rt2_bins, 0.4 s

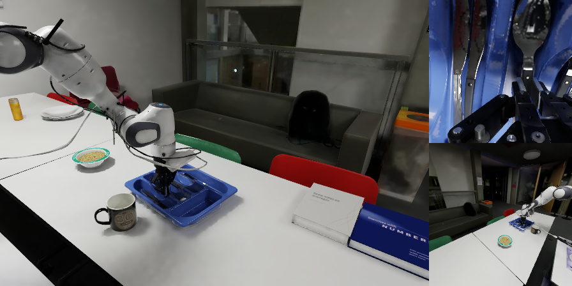R 609 -207 25, 0 0 -100, -100 -3 0, 12. Camera -8 -841 624, 76 51 -41, 57 -82 2

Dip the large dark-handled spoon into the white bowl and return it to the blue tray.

0 125 129 148 128 128 128 255
